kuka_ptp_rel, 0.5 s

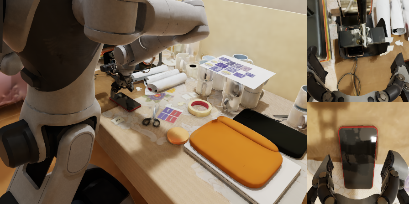R joints -2 -82 -34 -99 -12 12 39, 253 81 42, 2 34 -94, 100 -5 0, 93. L joints 108 -81 -121 -133 50 -30 -60, 359 334 231, 79 -25 -56, -28 -96 3, 121. Camera -315 -660 617, 61 56 -56, 68 -73 1

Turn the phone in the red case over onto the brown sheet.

R: PTP_REL {A1 -1.59, A2 -0.81, A3 -0.85, A4 2.06, A5 -0.75, A6 -0.29, A7 -1.00}
R: GRIP(93.5)
